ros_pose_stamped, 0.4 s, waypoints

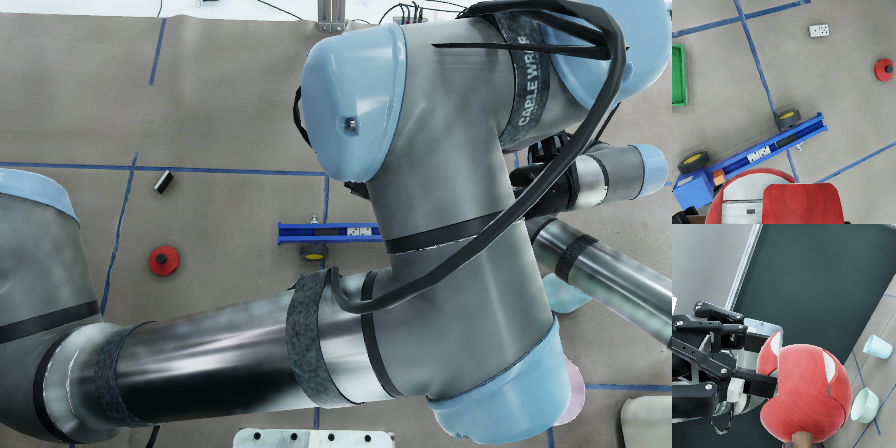R 416 -166 274, -26 96 9, 40 19 -90, 16. L 433 -90 331, 19 24 -95, 30 91 29, 52. Camera 195 -22 807, 35 0 -94, 2 -100 1
right_pose: {position: {x: 0.4157, y: -0.1660, z: 0.2743}, orientation: {x: -0.633, y: -0.236, z: -0.068, w: 0.735}}
right_gripper: {position: 0.0158}
left_pose: {position: {x: 0.4331, y: -0.0897, z: 0.3305}, orientation: {x: 0.164, y: 0.974, z: 0.136, w: 0.074}}
left_gripper: {position: 0.0520}

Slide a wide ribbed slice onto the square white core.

right_pose: {position: {x: 0.4157, y: -0.1660, z: 0.2742}, orientation: {x: -0.633, y: -0.235, z: -0.068, w: 0.734}}
right_gripper: {position: 0.0000}
left_pose: {position: {x: 0.4305, y: -0.0953, z: 0.3290}, orientation: {x: 0.164, y: 0.974, z: 0.136, w: 0.075}}
left_gripper: {position: 0.0113}
